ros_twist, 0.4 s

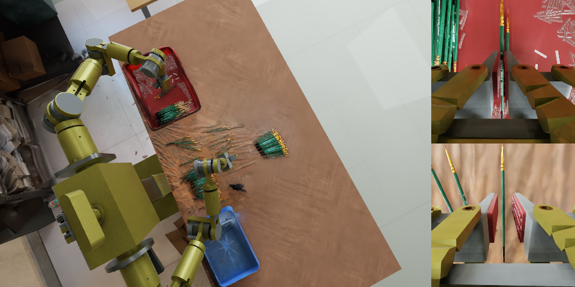R 504 -53 36, 24 -2 -97, -10 -99 -1, 16. L 350 465 74, -20 -2 -98, -13 99 0, 4. Camera 426 -26 1287, 4 7 -100, 89 -46 0

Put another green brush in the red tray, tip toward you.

right_twist: {linear: {x: 0.001, y: 0.003, z: -0.009}, angular: {x: 0.00, y: 0.00, z: 0.00}}
right_gripper: {position: 0.018}
left_twist: {linear: {x: -0.001, y: -0.001, z: -0.013}, angular: {x: 0.00, y: 0.00, z: 0.00}}
left_gripper: {position: 0.000}
